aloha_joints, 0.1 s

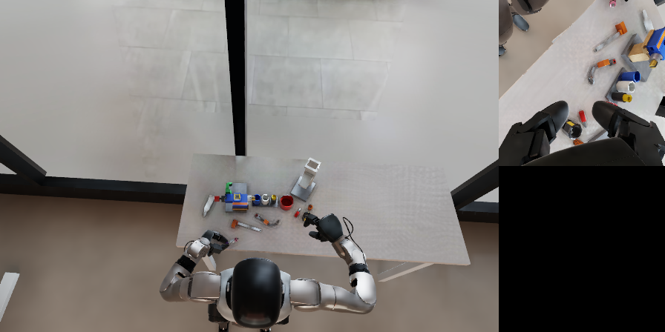R joints 3 -71 17 8 -16 -40 -24, 251 -193 160, 16 57 -81, 64 57 52, 25, tips -12 66 128, -12 99 125, -47 42 59. L joints -3 42 -23 -18 -37 61 14, 201 120 37, -8 -87 -48, 74 27 -61, 14, tips 5 73 123, 6 94 128, 45 42 56. Camera -99 14 1254, 48 3 -88, 6 -100 1
[-0.048, 0.742, -0.401, -0.306, -0.651, 1.071, 0.251, 0.15, 0.005, 0.073, 0.123, 0.006, 0.094, 0.128, 0.045, 0.042, 0.056, 0.045, -1.235, 0.295, 0.132, -0.278, -0.700, -0.411, 0.27, -0.012, 0.066, 0.128, -0.012, 0.099, 0.125, -0.047, 0.042, 0.059]

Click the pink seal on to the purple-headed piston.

[0.010, 0.831, -0.433, -0.280, -0.510, 0.881, 0.260, 0.00, 0.005, 0.073, 0.122, 0.006, 0.094, 0.129, 0.045, 0.042, 0.056, 0.050, -1.239, 0.291, 0.135, -0.273, -0.701, -0.410, 0.34, -0.011, 0.066, 0.128, -0.012, 0.098, 0.125, -0.047, 0.042, 0.059]
